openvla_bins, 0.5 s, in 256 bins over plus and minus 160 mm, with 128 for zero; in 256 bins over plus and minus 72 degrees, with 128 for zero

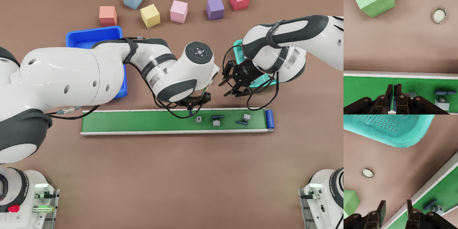R 196 -93 1039, -51 41 76, 46 87 -17, 35. L 68 -29 1023, 0 36 93, 100 -4 2, 8. Camera 1038, -2 -34 -94

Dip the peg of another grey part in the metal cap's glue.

196 57 161 135 124 79 104 130 142 132 128 128 128 0
